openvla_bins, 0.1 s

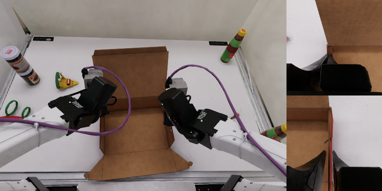R 94 67 669, -13 -24 96, 99 -7 11, 13. L -163 39 666, -11 -23 97, 99 -8 9, 5. Camera 702, 4 -51 -86

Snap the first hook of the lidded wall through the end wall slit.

128 128 128 128 128 128 37 128 128 128 128 128 128 0
